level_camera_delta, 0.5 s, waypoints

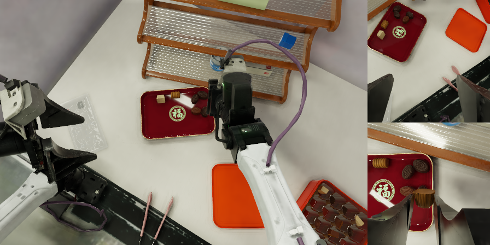R 93 644 254, -13 66 74, 99 10 9, 26. L -193 442 96, 84 44 33, 46 -24 -85, 86. Camera 761, 0 96 27, 100 0 0

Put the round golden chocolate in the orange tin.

R637499332475498491494 L500500500500500500500
